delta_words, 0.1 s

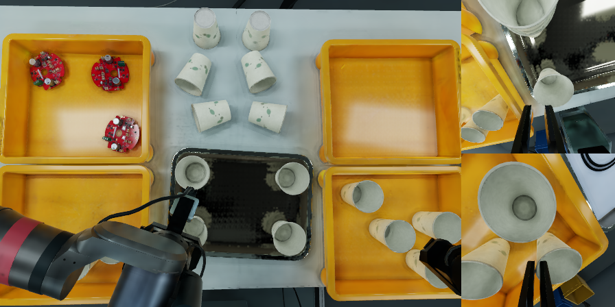R 471 607 -200, 9 99 -10, 71 -13 -69, 4. L -100 574 -140, -4 100 -1, 93 3 -36, 17. Camera 691, 3 100 7, 100 -3 0

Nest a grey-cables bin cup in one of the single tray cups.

R right 1 up 1 away 3 tipaway 1 tipright 1 close 2 L left 67 up 1 away 1 tipnear 1 cw 8 tipright 3 open 1
